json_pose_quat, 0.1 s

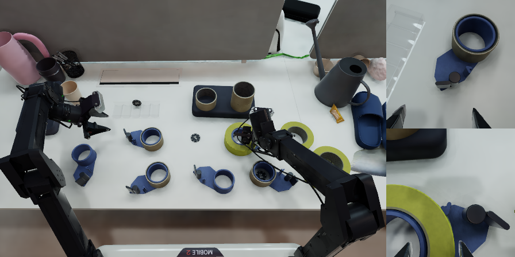R 427 -214 70, 56 -6 -82, -13 -99 -2, 41. L 450 324 139, 21 -63 -74, -94 -33 1, 59. Camera -8 -1 849, 51 2 -86, 0 -100 -2
{"right": {"position": [0.427, -0.214, 0.070], "rotation": [0.010, 0.953, -0.064, 0.296], "gripper": 0.041}, "left": {"position": [0.450, 0.324, 0.139], "rotation": [0.213, 0.762, -0.540, 0.288], "gripper": 0.059}}

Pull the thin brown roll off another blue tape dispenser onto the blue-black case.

{"right": {"position": [0.417, -0.192, 0.097], "rotation": [0.008, 0.951, -0.049, 0.305], "gripper": 0.049}, "left": {"position": [0.451, 0.311, 0.108], "rotation": [0.226, 0.740, -0.564, 0.288], "gripper": 0.060}}
